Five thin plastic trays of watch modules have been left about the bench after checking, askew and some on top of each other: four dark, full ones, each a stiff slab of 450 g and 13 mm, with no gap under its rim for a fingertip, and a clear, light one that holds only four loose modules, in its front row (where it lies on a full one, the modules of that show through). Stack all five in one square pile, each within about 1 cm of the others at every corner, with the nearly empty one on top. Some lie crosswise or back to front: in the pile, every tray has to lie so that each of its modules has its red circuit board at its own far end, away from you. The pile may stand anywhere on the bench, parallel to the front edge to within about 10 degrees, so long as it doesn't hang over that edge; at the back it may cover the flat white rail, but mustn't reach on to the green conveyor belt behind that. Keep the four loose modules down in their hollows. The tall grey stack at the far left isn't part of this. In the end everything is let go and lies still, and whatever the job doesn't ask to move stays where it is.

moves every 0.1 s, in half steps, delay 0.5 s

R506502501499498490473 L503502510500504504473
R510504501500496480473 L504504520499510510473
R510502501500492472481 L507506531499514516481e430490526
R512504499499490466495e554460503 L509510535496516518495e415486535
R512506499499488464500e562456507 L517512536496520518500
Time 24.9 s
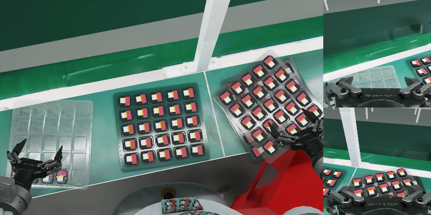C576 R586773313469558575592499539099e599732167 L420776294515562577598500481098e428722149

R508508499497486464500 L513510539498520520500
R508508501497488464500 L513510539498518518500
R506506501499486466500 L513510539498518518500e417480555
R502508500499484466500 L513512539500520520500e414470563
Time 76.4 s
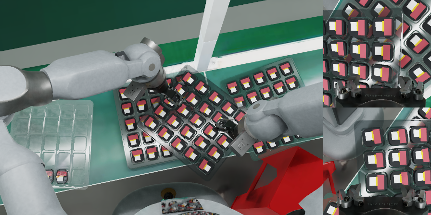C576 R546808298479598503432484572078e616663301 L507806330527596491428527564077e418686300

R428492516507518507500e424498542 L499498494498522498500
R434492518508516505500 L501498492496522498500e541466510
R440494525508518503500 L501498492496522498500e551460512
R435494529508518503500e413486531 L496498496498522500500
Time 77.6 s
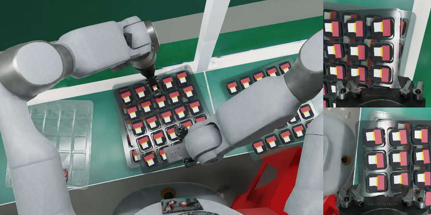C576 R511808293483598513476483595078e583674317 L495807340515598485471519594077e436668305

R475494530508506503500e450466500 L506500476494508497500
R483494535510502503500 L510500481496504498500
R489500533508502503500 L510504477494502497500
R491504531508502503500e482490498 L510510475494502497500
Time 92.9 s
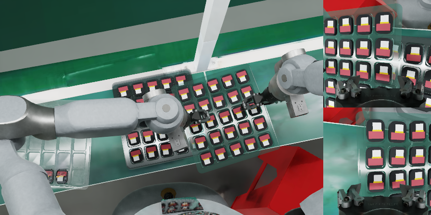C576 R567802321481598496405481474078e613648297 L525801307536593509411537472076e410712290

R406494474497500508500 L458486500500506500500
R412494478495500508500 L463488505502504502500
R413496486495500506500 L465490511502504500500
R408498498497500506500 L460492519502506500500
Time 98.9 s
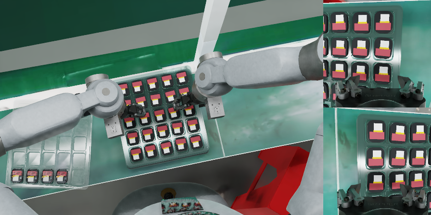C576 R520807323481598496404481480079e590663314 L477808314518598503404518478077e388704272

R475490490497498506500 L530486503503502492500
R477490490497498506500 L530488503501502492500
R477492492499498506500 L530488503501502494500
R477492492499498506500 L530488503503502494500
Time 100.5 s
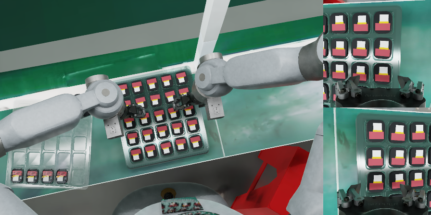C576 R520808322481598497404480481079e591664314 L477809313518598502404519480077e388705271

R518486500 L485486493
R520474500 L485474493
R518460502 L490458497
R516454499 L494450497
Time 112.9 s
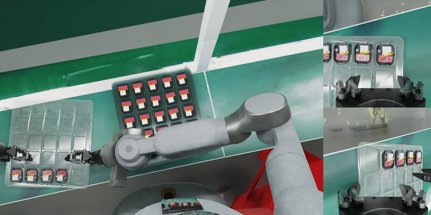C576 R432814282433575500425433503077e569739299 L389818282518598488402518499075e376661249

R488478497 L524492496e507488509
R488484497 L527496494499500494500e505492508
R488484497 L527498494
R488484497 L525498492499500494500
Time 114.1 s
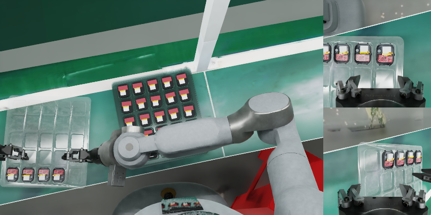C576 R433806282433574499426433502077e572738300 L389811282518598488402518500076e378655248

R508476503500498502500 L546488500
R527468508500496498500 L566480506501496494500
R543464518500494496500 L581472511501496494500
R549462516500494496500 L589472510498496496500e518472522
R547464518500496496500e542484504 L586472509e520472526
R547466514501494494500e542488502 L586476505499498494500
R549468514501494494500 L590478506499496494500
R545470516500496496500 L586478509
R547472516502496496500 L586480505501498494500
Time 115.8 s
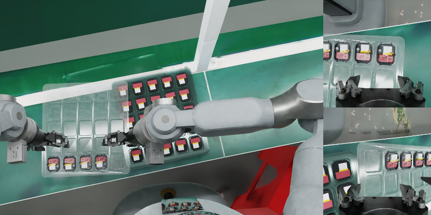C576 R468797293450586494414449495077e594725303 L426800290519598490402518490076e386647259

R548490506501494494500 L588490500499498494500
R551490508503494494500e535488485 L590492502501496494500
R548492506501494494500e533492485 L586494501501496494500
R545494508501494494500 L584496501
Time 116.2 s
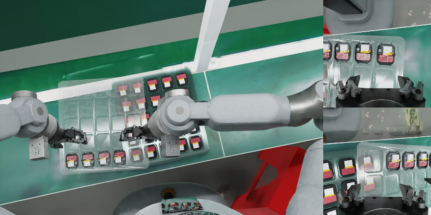C576 R481796297457590494411456492078e603721302 L439799292520598491403519487076e391646266

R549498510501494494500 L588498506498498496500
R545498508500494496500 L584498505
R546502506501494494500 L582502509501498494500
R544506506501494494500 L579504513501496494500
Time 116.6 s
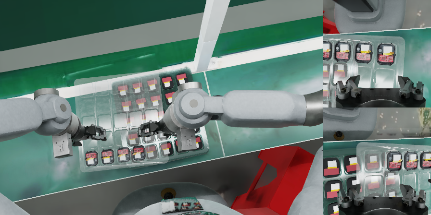C576 R496797300465594493407465488078e611716300 L455798294521598492403519483076e398647276

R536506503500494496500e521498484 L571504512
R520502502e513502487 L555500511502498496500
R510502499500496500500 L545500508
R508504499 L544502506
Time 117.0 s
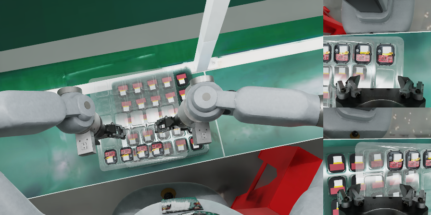C576 R509799304473596493405472484078e617713297 L469800295521597492404519480076e405650284

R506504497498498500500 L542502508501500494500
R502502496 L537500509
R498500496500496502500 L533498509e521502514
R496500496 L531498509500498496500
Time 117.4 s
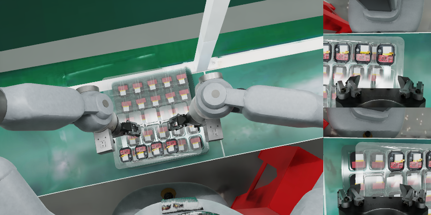C576 R517801306478597494405477481078e620712294 L477802297521597493404519478076e410653289

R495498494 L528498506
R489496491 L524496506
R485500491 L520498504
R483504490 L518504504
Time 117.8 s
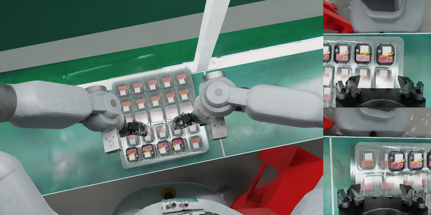C576 R520802307480598494404479481078e621711294 L480803297522597492404520478076e413654292

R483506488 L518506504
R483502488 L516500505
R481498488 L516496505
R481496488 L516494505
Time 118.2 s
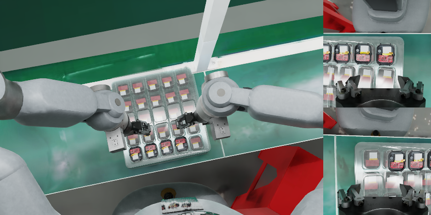C576 R522803308480598494404479480078e622711293 L482804298522597492405520477076e415655293

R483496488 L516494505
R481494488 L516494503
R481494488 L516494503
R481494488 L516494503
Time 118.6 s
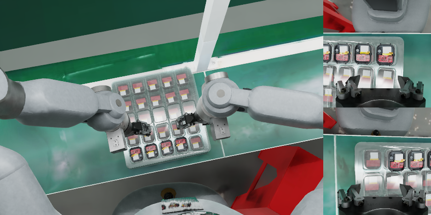C576 R522805308480598494404479481078e622712293 L482805298522597492405520477076e415656294

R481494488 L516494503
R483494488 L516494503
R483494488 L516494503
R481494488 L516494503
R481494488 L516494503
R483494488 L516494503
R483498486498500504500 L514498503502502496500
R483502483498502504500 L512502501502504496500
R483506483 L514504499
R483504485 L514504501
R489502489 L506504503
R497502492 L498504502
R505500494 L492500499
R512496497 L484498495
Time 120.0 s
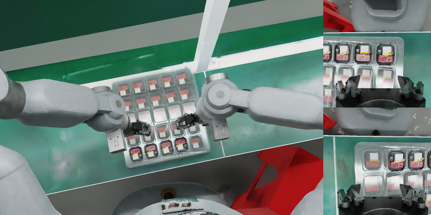C576 R522806307480598495404480482078e622712292 L482806298522597492404520478076e415656294

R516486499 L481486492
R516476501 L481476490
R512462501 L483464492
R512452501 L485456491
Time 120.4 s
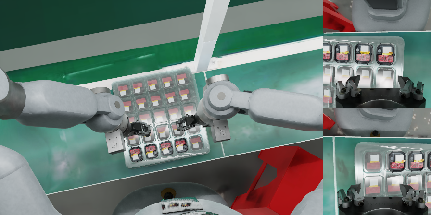C576 R523807306479597494404478482077e624712291 L482807298524597493405522479076e414657294

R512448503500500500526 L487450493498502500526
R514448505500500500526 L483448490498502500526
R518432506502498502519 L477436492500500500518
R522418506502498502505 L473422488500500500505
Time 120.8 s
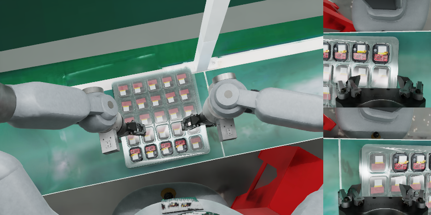C576 R526803306479597493404478482076e627709289 L478803298524597493405522479075e411653290

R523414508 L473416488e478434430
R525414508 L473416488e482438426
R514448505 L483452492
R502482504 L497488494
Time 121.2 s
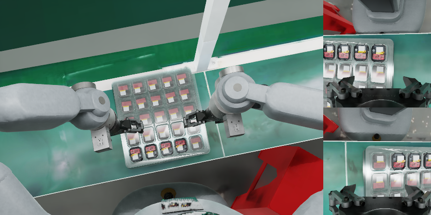C576 R530791307479597492404477482101e630703287 L474791297524597493405522479100e406644281

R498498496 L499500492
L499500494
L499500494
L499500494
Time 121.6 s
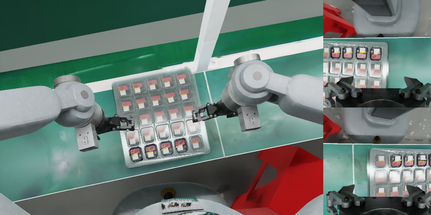C576 R534776308478597493404477482102e635697284 L470776296524597494405523479100e402634270

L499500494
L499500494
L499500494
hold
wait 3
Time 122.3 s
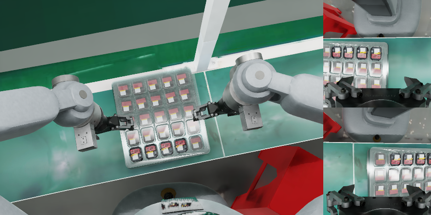C576 R534776308478597493404477481102e635696284 L470776296524597493405522479100e402633269

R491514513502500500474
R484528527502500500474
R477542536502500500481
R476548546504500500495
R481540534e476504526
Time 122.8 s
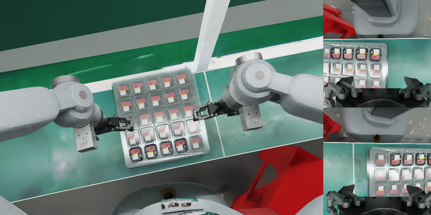C576 R534776308478597493404477481102e634696285 L469776295524597493405522479100e402633269

R481540534502502500500e476504526
R478546548
R481540536502500500500
R483540539
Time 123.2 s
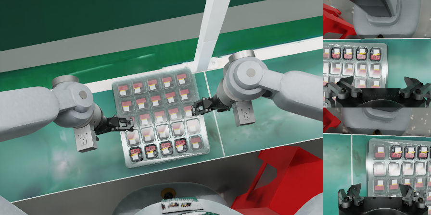C576 R529784316478597496405477480077e630699289 L469776295524597493405522479100e402633269

R476546544504500502500
R481540536
R485538531502500500500
R480540540
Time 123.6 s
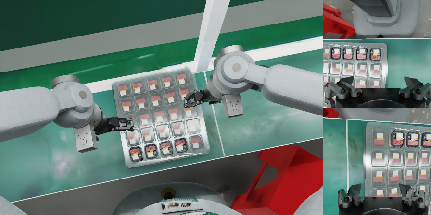C576 R526791323478597498405478480077e625702294 L469776295524597493405522479100e402633269

R484540523
R490534505
R492524497e489496509
R492516497e491490511
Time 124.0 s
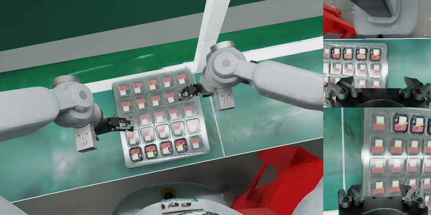C576 R521800332477597501405477479077e620706297 L469776295524597493405522479100e402633269

R494508503
R492506501
R492504501
R494504499
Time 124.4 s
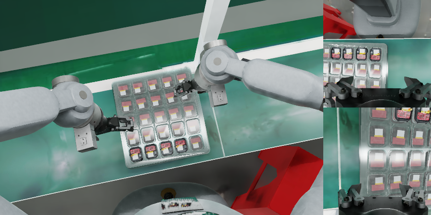C576 R519805333477597500405477479077e616708299 L469776295524597493405522479100e402633269

R494504499
R492504499e493486509
R494502499e495486510
hold
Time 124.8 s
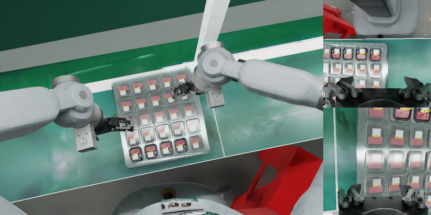C576 R518806333477597501405477479077e615707301 L469776295524597493405522479100e402633269

R504498500
R508494503
R514484503
R516474503
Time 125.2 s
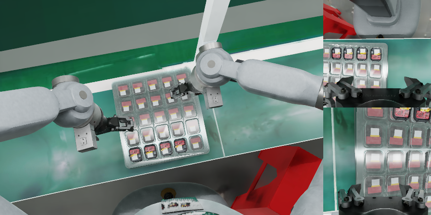C576 R517807333477597501405478479077e614706301 L469776295524597493405522479100e402633269

R516462505
R514456505
R506472505
R502490504e502486502
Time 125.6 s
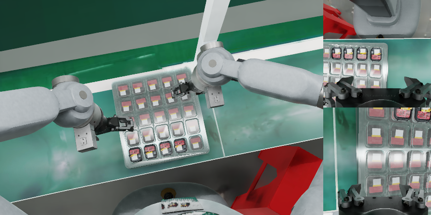C576 R519805333477597500405478479077e616704301 L469776295524597493405522479100e402633269

Re500490502
hold
hold
hold
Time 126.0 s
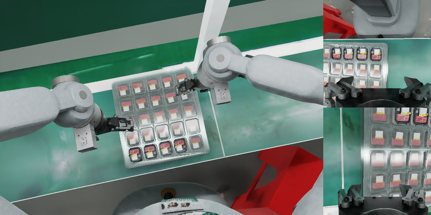C576 R521799334477597501405477479077e618701300 L469776295524597493405522479100e402633269

R507482485500500500526
R519464469500500500526
R532442457502500500518
R539428447502500500505
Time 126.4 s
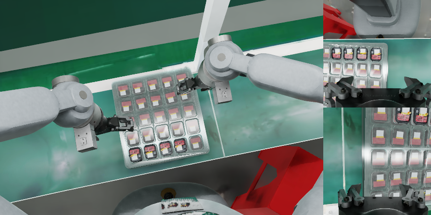C576 R521798334477597501405478479077e619699300 L469776295524597493405522479100e402633269

R539424441
R539424443
R523454468
R505484492
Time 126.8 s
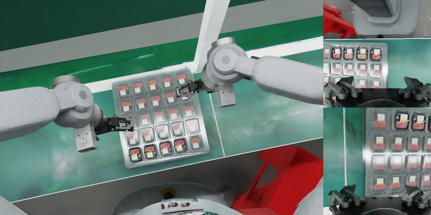C576 R525792328477597501405478480101e624696296 L469776295524597493405522479100e402633269

hold
hold
hold
hold
